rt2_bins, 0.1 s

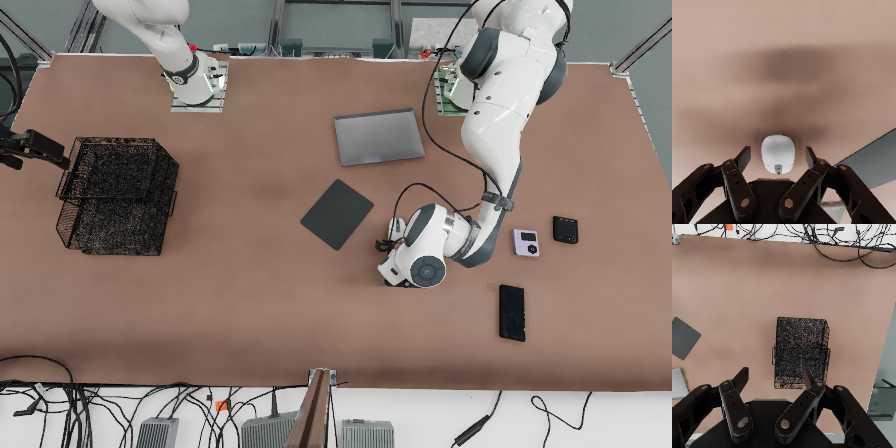R 553 -551 415, -4 -3 -100, 3 -100 3, 88. L 595 223 23, -41 3 -91, -6 -100 0, 87. Camera 837 26 931, -32 0 -95, -1 100 0

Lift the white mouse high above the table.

0 128 128 128 128 128 128 0 127 128 127 128 128 128 2
